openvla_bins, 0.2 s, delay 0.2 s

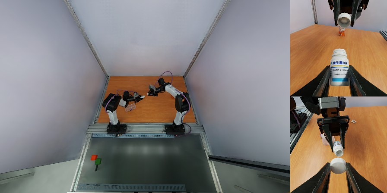R 42 -29 937, -85 34 39, -7 -82 56, 23. L -39 12 981, 96 -12 24, 24 81 -54, 27. Camera 967, 0 -50 -86

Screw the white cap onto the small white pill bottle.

127 128 128 128 128 128 0 130 128 127 128 129 129 0
